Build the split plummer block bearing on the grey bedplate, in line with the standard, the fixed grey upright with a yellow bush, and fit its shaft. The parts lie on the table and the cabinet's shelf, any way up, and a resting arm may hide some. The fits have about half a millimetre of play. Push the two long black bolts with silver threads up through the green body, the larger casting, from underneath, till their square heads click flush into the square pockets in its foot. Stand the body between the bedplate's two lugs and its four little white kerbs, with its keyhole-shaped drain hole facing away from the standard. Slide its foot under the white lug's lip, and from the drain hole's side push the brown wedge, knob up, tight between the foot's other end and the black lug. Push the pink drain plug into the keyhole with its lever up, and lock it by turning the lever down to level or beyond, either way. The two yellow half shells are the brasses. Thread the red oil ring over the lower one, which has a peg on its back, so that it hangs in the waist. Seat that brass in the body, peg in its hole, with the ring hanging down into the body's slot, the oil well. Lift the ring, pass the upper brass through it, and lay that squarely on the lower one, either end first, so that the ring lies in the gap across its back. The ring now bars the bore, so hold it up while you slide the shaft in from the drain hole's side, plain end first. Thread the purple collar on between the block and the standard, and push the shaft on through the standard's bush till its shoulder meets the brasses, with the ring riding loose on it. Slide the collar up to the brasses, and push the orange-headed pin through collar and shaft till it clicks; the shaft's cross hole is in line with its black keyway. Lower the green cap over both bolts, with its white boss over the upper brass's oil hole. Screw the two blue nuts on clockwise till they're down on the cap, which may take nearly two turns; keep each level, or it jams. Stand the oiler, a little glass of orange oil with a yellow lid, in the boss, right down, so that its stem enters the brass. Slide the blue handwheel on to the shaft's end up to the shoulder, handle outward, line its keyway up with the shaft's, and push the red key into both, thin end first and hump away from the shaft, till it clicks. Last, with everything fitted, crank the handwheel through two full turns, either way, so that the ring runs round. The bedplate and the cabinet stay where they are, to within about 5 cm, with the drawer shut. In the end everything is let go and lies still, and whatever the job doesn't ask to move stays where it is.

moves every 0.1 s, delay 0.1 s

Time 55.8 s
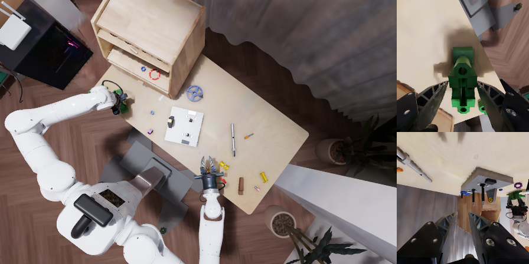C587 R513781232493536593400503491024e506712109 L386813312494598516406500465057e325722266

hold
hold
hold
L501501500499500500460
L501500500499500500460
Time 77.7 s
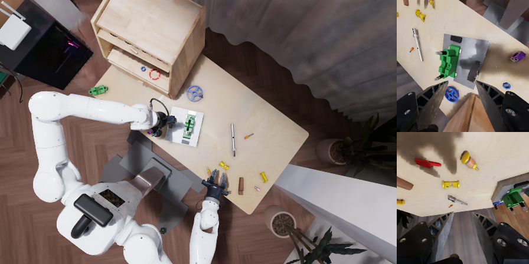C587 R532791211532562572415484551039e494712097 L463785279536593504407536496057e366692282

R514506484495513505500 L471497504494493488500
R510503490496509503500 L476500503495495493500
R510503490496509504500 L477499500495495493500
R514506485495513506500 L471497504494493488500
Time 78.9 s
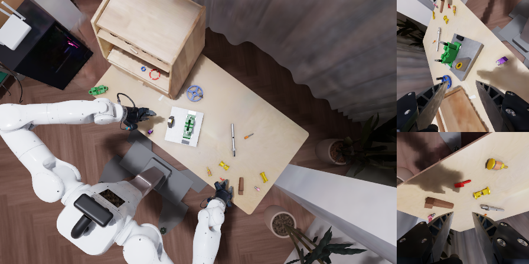C587 R548800191543584532460486591039e497713100 L441782284563578501425560472057e328702270

R519506482494515506500 L500501498
R519506483494516506500
R518506484494515505500
R516505487495511504500
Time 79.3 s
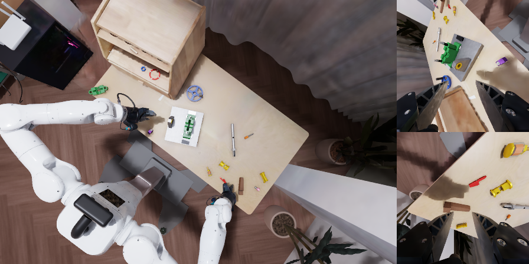C587 R554803183540590515482492598039e502713104 L441782283563578500425560472057e328702270

R512504489496509504500
R507502494497505502500
R507501496498504501500
R506502495498505502500
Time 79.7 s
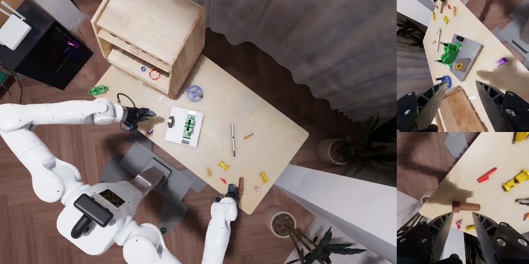C587 R557804180538592508490495599039e504712107 L441782283563578500425560472057e328702270

R506502495498505502500
R506501496498504501500
R506501495498504501500
R505502495498505502500
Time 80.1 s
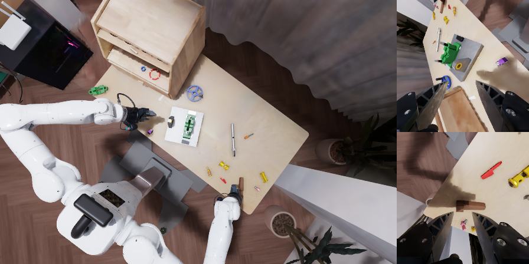C587 R559805178536593503497498600039e506712109 L441782283563578500425560472057e328702270

R505502496498504502500
R503501498
hold
hold
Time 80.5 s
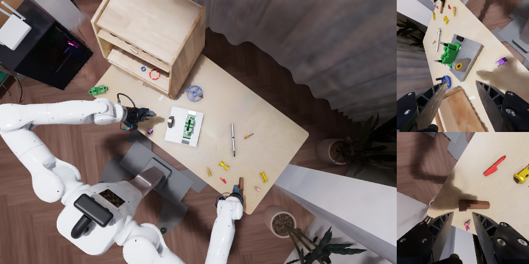C587 R560805177534594500500500600039e508711111 L441783283563578500425560472057e328702270

hold
R503510501
R506517501
R506518499
R505515498
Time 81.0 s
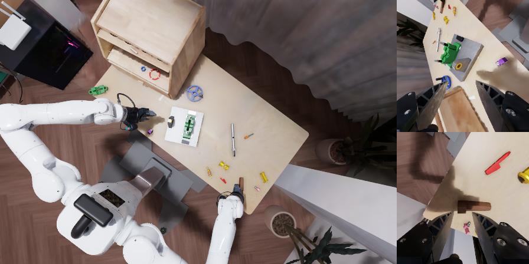C587 R563811178534594500500499600039e510711114 L441783283563578500425560472057e328702270

R504512499
R502510499
R502508499
R502508499
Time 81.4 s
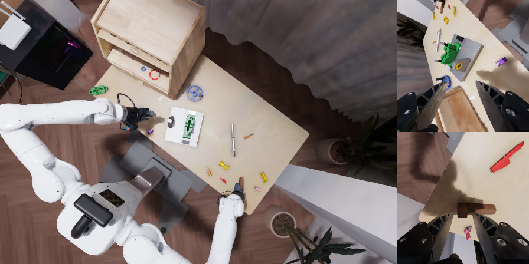C587 R564814177534594500500500600039e511710116 L441783283563578500425560472057e328702270

R502508500
R502508500
R502506499
R501503499
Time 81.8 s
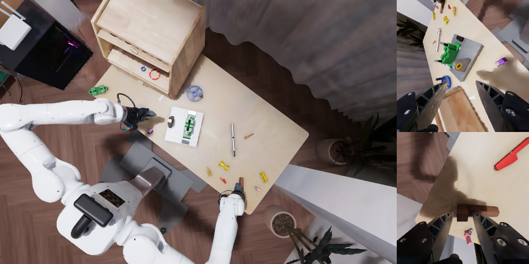C587 R565817177534594500500500600039e513710118 L441783283563578500425560472057e328702270

hold
hold
hold
R499501500501500500461
R499501500501500500461
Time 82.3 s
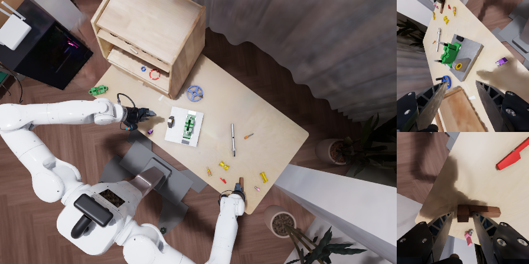C587 R565817178534594501500499600025e513710118 L441783283563578500425560472057e328702270

R500500499500500500476
R500500499500500500480
R500500499500500500480
R500500499500500500480
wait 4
R499489500
R499478501
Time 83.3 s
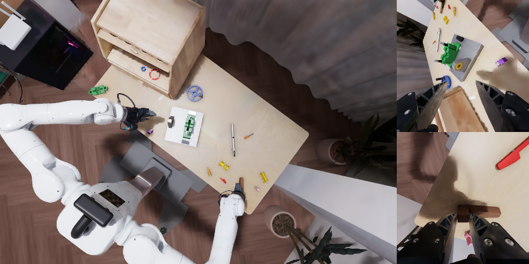C587 R564816176534594499500500600021e512710117 L441783283563578500425560472057e328702270

R494476517501493499490
R486481528501487499490
R488490520501491500490
R488494520501491500490
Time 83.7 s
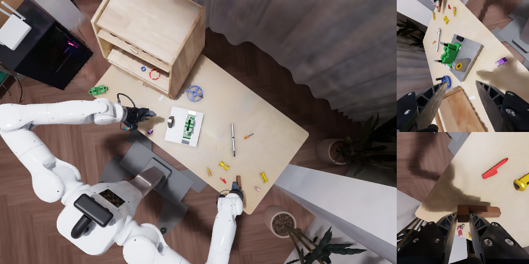C587 R560809183534594504489500599021e511711115 L441783283563578500425560472057e328702270

R484494527501486499490
R485494526501488499490
R484494525501488500490
R482494529500485500490
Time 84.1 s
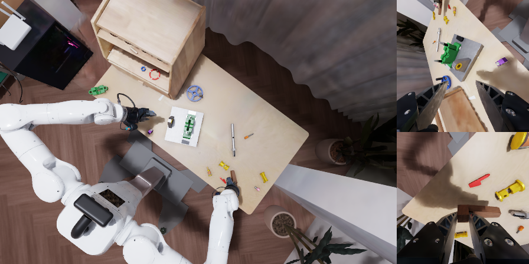C587 R554808191533594510472500596021e512710117 L441783283563578500425560472057e328702270

R485494525501489500490
R485494525501489499490
R482494529501485499490
R484495526501488500490
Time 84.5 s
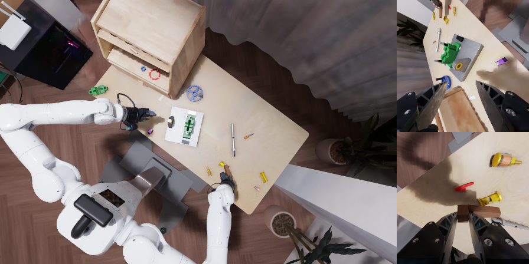C587 R546806202530594516454500589021e514709120 L441783283563578500425560472057e328702270

R485495524500489500490
R481494529500485500490
R485494525501488500490
R485495524501488499490
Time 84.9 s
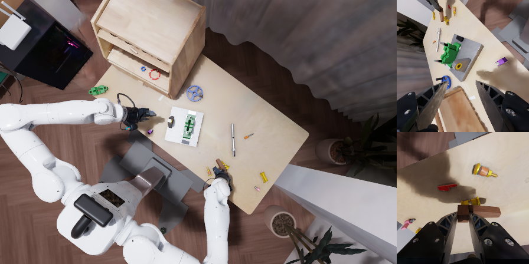C587 R540805211527594520439500580021e516708126 L441783283563578500425560472057e328702270

R481495529501485499490
R483496525501488500490
R485497524500489500490
R481498528500486500490
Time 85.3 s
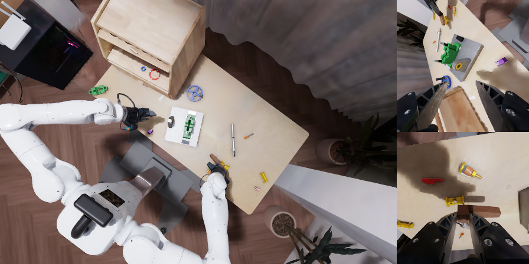C587 R532804222522594526424500565021e519707132 L441783283563578500425560472057e328702270

R485497523501488500490
R486500522501489500490
R483502528500486499490
R485501523500488499490
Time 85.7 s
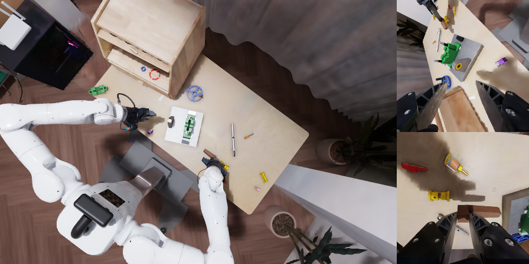C587 R525804232517594530413500550021e521706141 L441783283563578500425560472057e328702270

R485503522500489500490
R484506523500488500490
R485505523501489500490
R493503513500494500490e501495516
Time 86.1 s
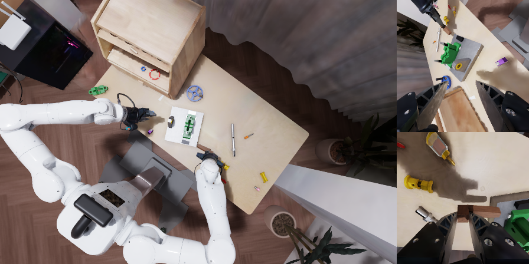C587 R519806239512594532407500537021e522706148 L441783283563578500425560472057e328702270

R494502511500495500490e501495515
R493502512500494499490
R493502512500494499490
R494502510500495500490
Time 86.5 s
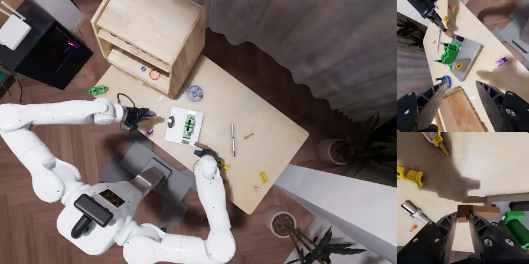C587 R516807243510594533404500529021e522705154 L441783283563578500425560472057e328702270

R495502509501497500490
R496502508501497500490
R495501508500496500490
R496500508500497500490
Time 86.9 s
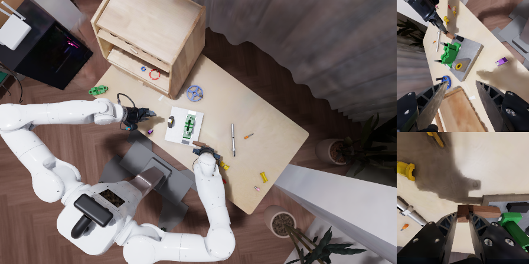C587 R514809245508594533403500525021e522705157 L441783283563578500425560472057e328702270

R496500508501497500490
R498500505
R499500503
R499499503
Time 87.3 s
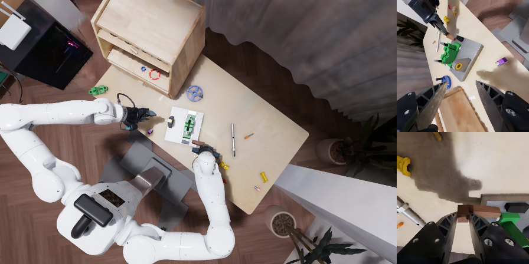C587 R513809247508594533403500522021e522705158 L441783283563578500425560472057e328702270

R499499503
R499499503
R499499503
hold
hold
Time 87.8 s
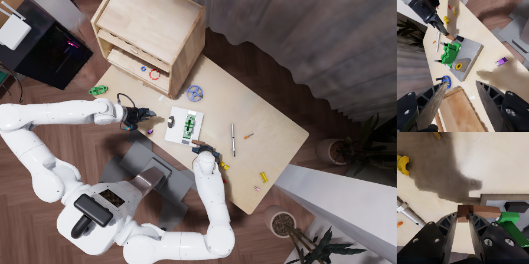C587 R513809247508594534402500522021e522705159 L441783283563578500425560472057e328702270

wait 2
R495501502
R490502503
R483501504
R479501505
R478501505501499500490
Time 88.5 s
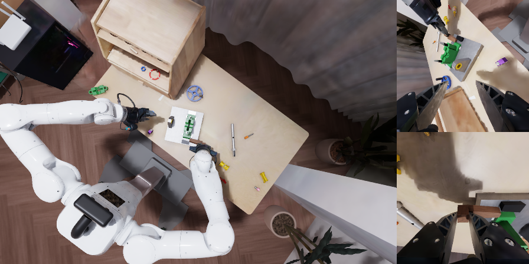C587 R507809250508594534403500523021e522706162 L441783283563578500425560472057e328702270

R481500504
R486500503
R488500502
R490501502
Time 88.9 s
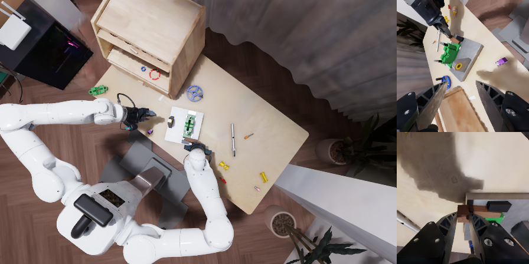C587 R502809251508593535403500522021e522706165 L441783283563578500425560472057e328702270

R489500502
R490500502
R492500502
R495500501
